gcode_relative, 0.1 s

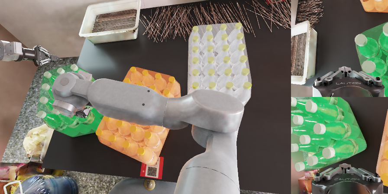R 365 226 259, 6 49 -87, -16 -85 -49, 0. L 646 401 287, 48 -28 -83, -87 -4 -49, 1. Camera 154 -211 858, 43 23 -87, 11 -97 -21

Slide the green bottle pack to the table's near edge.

T1 G91 G1 X1.0 Y-1.3 Z3.8
T2 G91 G1 X0.3 Y-1.5 Z9.3 A-0.4 B0.7 C0.4 S13.5
